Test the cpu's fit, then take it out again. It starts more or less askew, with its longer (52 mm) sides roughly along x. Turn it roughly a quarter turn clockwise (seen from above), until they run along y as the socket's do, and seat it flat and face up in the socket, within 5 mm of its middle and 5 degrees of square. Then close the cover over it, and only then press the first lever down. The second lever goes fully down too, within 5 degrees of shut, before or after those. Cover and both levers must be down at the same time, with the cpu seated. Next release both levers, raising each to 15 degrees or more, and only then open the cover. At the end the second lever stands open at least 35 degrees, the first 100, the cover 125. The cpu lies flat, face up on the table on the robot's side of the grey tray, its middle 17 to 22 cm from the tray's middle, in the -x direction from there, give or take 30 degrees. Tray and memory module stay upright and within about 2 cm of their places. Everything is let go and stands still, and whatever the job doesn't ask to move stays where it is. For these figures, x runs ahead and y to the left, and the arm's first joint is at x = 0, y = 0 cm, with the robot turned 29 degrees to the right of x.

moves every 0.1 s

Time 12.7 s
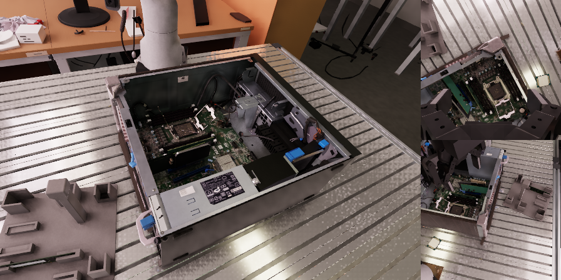C549 R464542370497600498503502600085e469465490

R492513500500500500475
R484526500500500500475
R480531500500500500478
R482528499500500500487
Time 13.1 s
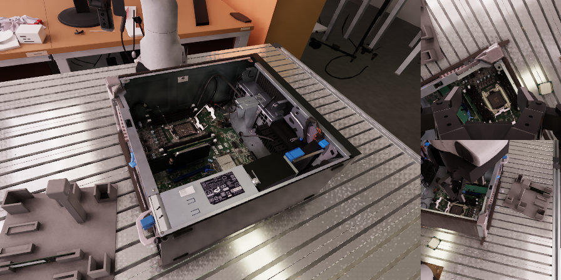C549 R459551370498600498503502600063e469465489

R483526499
R482527499
R481529499
R481528499500500499500
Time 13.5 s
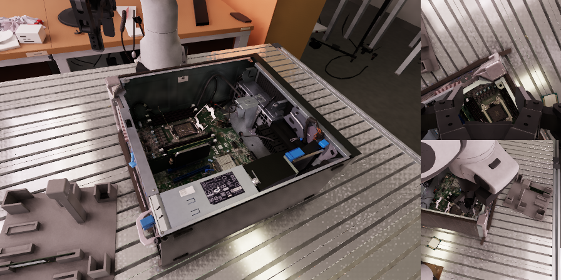C549 R451563370498600498503502600059e468462483

R482527500
R482527499
R482528499
R483528500501499500500
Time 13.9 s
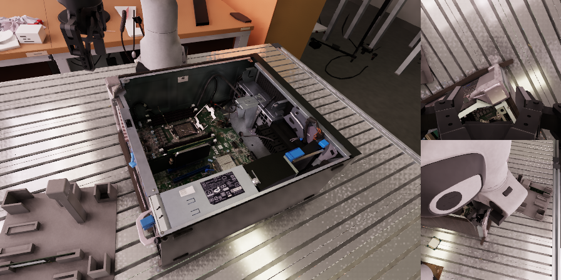C549 R445573370499600498504502600059e467460476

R482528500
R481527498
R481527499
R482528500
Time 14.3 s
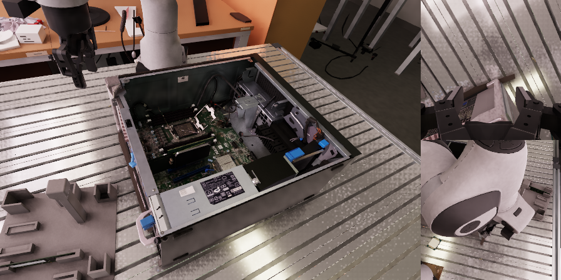C549 R436587370499600499503501600059e464457463

R482528499
R482527500
R481528500501500500500
R483526499
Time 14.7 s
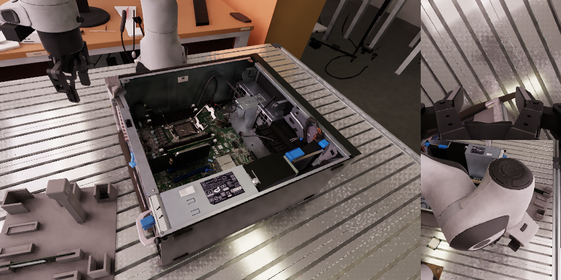C549 R430597371499600500503500600059e461457452

R483525498
R490515498
R493511499
R493511499
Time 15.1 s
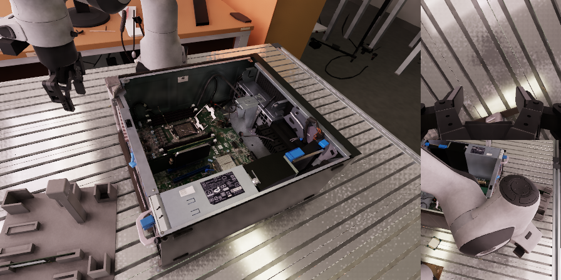C549 R425604370499600500503500600059e459458442

R491515500
R492512498
R495507498500500499500
R496506499
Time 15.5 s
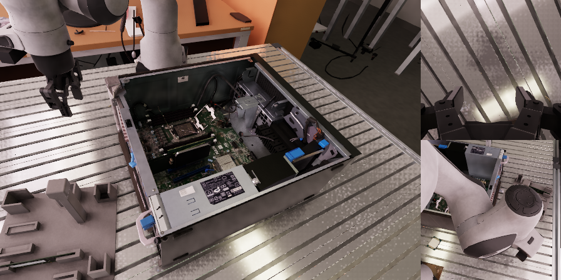C549 R422609370500600500503500600059e457459435

R496507500
R496507499
R496506499
R496505499
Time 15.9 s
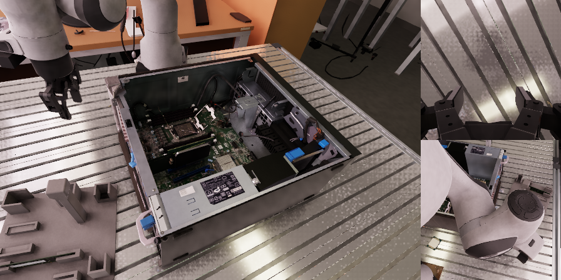C549 R421612370500600500503500600059e457460431

R497503499
hold
hold
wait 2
Re500500499
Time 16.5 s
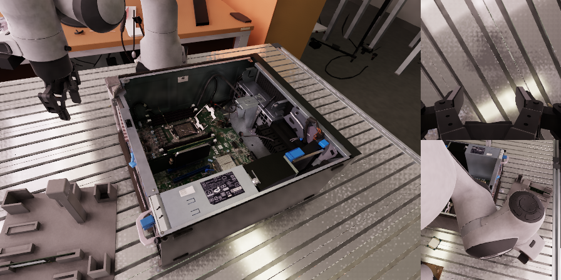C549 R420612370500600500503500600059e456461430

R499500498e500500499
R498500496498499499500e499501498
R498500494497499499500e499501498
R496500494496499499500e499501497
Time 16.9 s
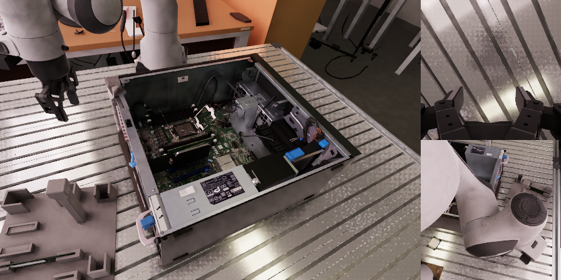C549 R419612368501600497502503600059e456461430

R495500493496499499500e499502496
R494500491495499499500e498502495
R493501490495499500500e498502494
R491501491494499501500e497503494
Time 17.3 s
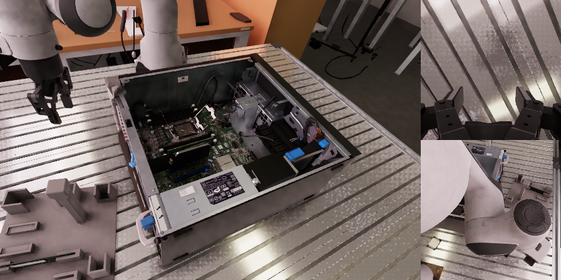C549 R416612365501600490500510600059e455462428

R490501492494498501500e497503494
R489500493494498501500e496503494
R488501494494499502500e496503493
R487501496494499503500e495504493
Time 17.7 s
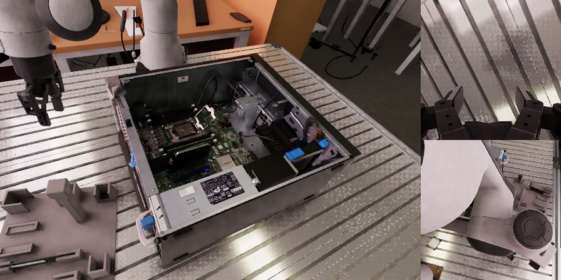C549 R411612362499598481498519598059e454463425

R487503499495499503500e494504493
R486503501495500504500e494504493
R487503503496500505500e493504493
R489505507498500505500e493504494
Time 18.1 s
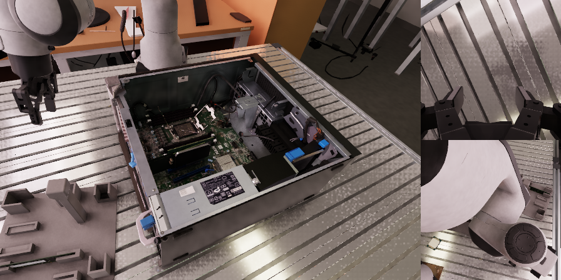C549 R406613363493597476496524597059e451464423

R491505510499500504500e492504495
R492505513500501504500e492504495
R495506515501501504500e491504495
R499507517502500504500e491505495
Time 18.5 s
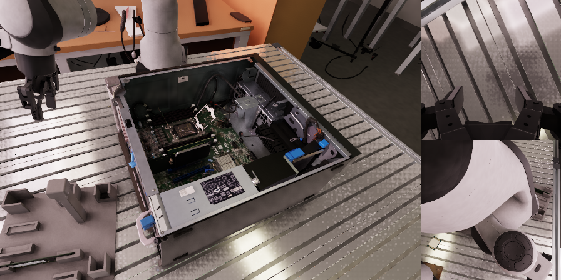C549 R403616370487596477496523597059e448466421

R503507518503500503500e490505495
R505507519504501502500e490505496
R510506519505501501500e491504497
R515507521506500500500e491505496
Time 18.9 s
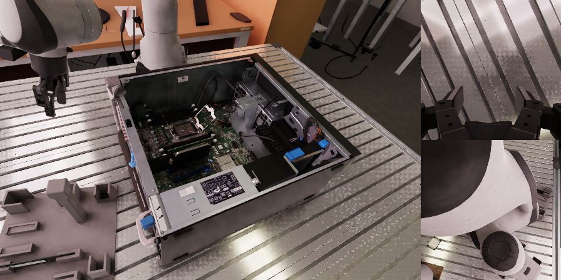C549 R406620378485597484496516599059e444467420

R517505520506500499500e490505496
R518504516505500498500e489506496
R519503514505500497500e490505497
R523503514506500496500e493505496
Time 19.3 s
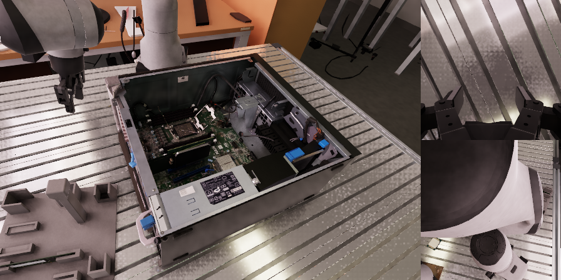C549 R415622386488599492496508600059e440469420

R522501509505499495500e493504497
R521501509504499495500e492503499
R519500508503499495500e493502502
R518498507503499496500e495501502
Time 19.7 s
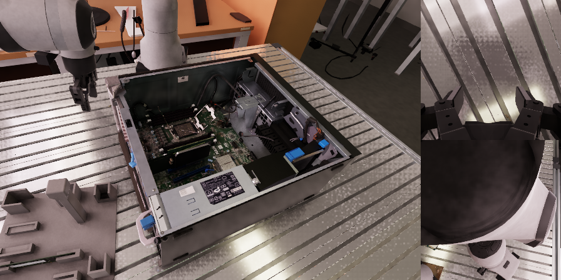C549 R424622390495600498495502600059e438470419

R518498504503500496500e496502500
R512498502502500497500e496501500
R508499501501499498500e496502500
R505499501e498501501
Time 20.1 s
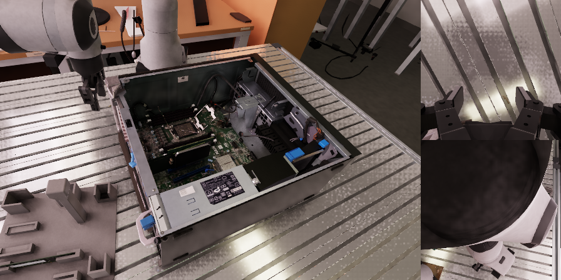C549 R430621391500600500495500600059e436471419

R501499501e499500500
hold
R498500501
hold
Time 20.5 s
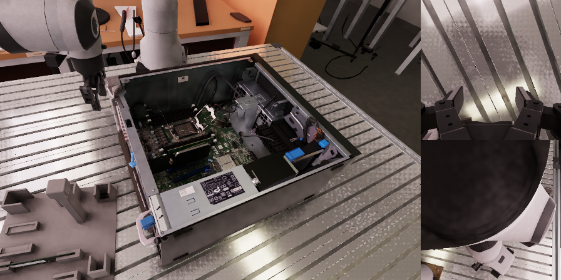C549 R430621391500600500494500600059e436471420

hold
hold
hold
hold
R513501507500499500500
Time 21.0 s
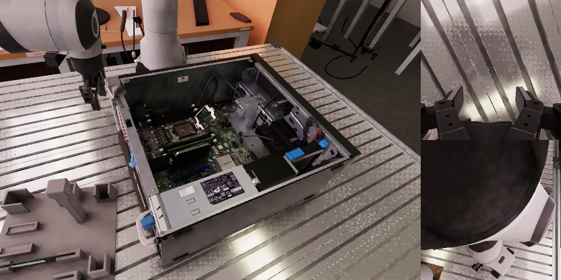C549 R430621391499600500494500600059e438470420

R527501513500498499500
R534501515500497500500
R531500513
R530501513500498500500
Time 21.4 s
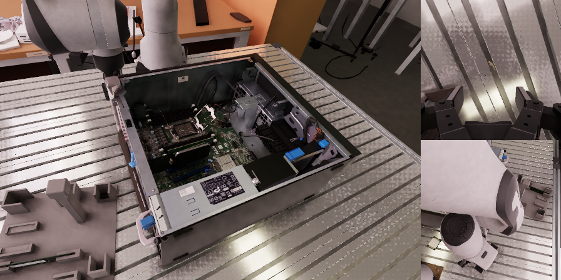C549 R443622397500600500491500600059e447467419

R529502514500497500500
R528501513
R530500513500498501500
R531501514500497500500
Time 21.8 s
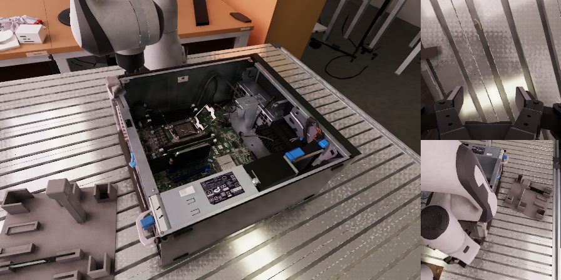C549 R456622403500600501487499599059e458465419

R526501512
R521501510500499500500
R520501510
R523501510500498500500
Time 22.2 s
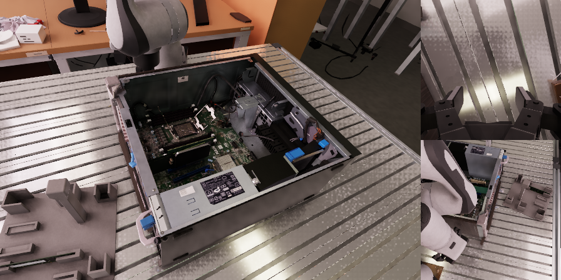C549 R465623408500600501484499599059e467464421

R523501511
R523501511500498500500
R523501511
R522500510500499500500
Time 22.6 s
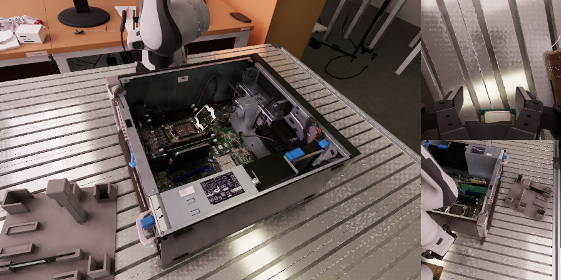C549 R475624413500600501481499598059e476463423

R519500509
R517501508499499500500
R514501506
R508500504
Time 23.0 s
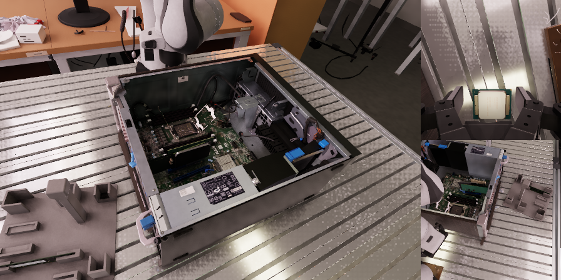C549 R481624416500600500480500598059e482463426

R505500502500499500500
R505500502
R508500503
R509500504
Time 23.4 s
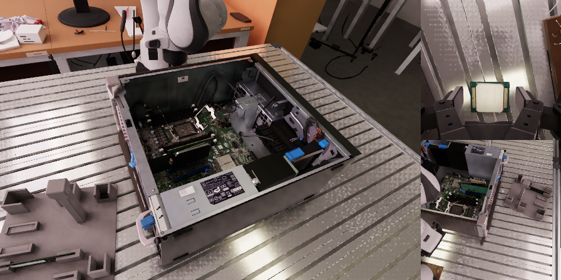C549 R484624417500600500479500598059e484463427

R507500503
R506501503500499501500
R505501502
R504501501
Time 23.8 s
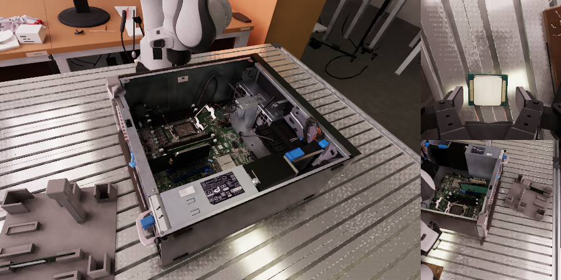C549 R486624418500600500477500597059e486463428

hold
hold
hold
hold
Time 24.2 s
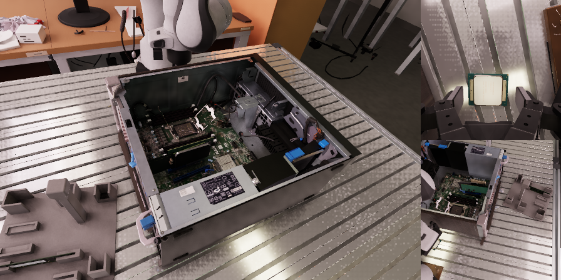C549 R486624418500600500478500597059e486463428

hold
hold
hold
R501502500
R501505500
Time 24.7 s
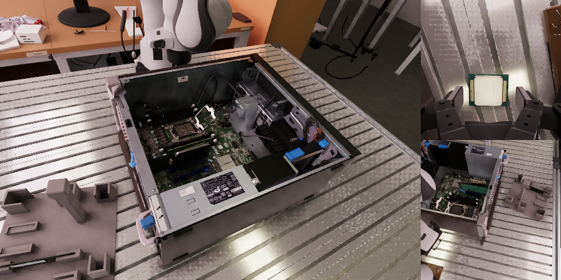C549 R486624418499600500478500598059e486463427

R503508500
R503508500501501500500
R503507499
R502506498e511504500
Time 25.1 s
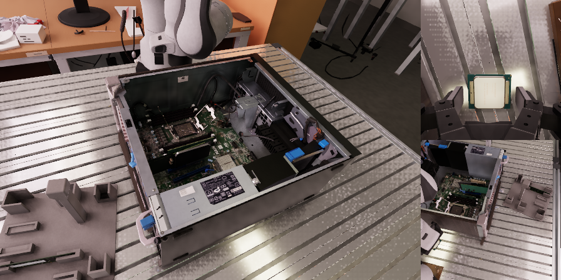C549 R486628417499600501479499598059e491466424

R501505500e511502504
R502504503
R501503502
R499503499
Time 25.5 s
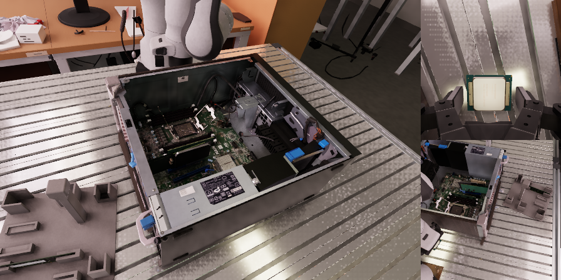C549 R487629418499600501479499598059e494467425

R500503499
R501504501
R501504501
R500500500
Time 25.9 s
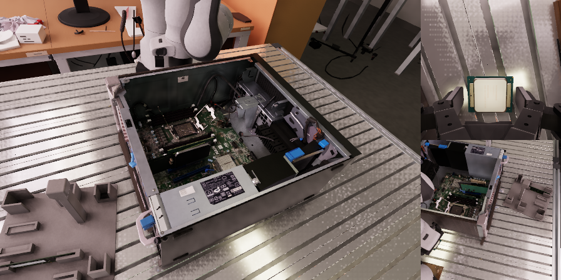C549 R487629418499600501479499598060e494467425

hold
hold
hold
hold
R500497501
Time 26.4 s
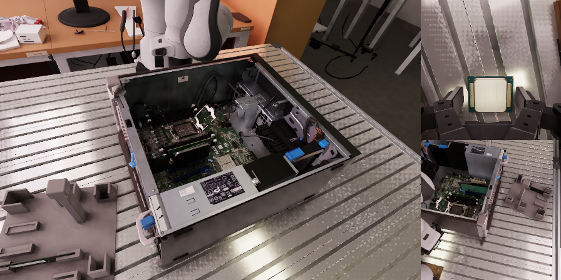C549 R487629418499600501479499598060e494467425

R501493501
R501493501
R501496501e499497508
R500500502e504500505
